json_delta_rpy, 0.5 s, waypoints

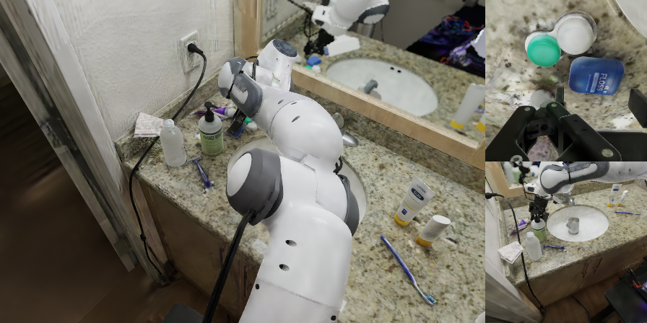R 691 443 31, -6 42 -90, -97 -24 -5, 69. Camera 3 -1 813, 55 33 -76, 51 -86 -1

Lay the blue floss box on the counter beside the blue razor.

{"arm": {"position": {"x": 4.8, "y": -4.2, "z": -16.0}, "rotation": {"roll": -1.5, "pitch": 0.1, "yaw": -0.1}}}
